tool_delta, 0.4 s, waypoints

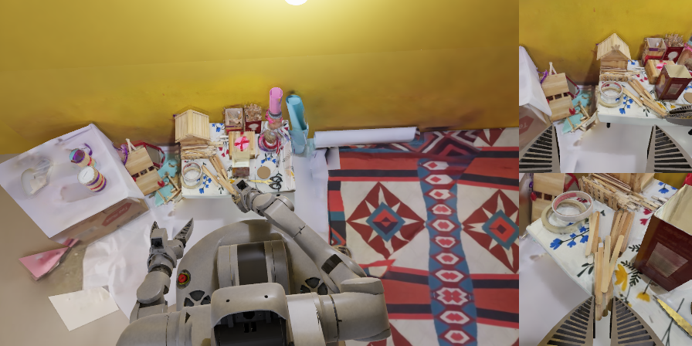R -116 1384 441, -40 82 41, 72 1 69, 21. L -317 1194 274, -5 65 76, 100 -1 8, 119. Camera 1411, -1 93 36, 100 1 0

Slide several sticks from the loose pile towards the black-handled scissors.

R486543488518501473499
